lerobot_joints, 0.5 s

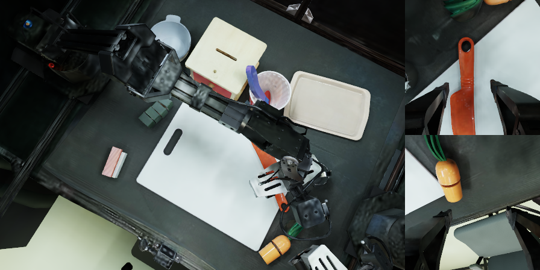R joints 39 -25 48 6 52 156, -185 -280 110, -22 13 -97, -48 -88 0, 68. L joints 2 53 -50 -16 69 43, -35 -163 52, -25 -29 -92, -77 64 1, 53. Camera -106 11 705, 14 8 -99, 49 -87 0
{"right_j1.pos": 39.3, "right_j2.pos": -24.5, "right_j3.pos": 48.0, "right_j4.pos": 5.9, "right_j5.pos": 51.6, "right_j6.pos": 156.2, "right_grip.pos": 99, "left_j1.pos": 1.7, "left_j2.pos": 52.7, "left_j3.pos": -49.9, "left_j4.pos": -15.9, "left_j5.pos": 68.7, "left_j6.pos": 43.2, "left_grip.pos": 77}

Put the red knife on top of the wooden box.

{"right_j1.pos": 39.4, "right_j2.pos": -23.3, "right_j3.pos": 49.4, "right_j4.pos": 6.4, "right_j5.pos": 49.4, "right_j6.pos": 155.7, "right_grip.pos": 99, "left_j1.pos": 1.9, "left_j2.pos": 51.7, "left_j3.pos": -48.5, "left_j4.pos": -16.6, "left_j5.pos": 67.2, "left_j6.pos": 43.7, "left_grip.pos": 75}
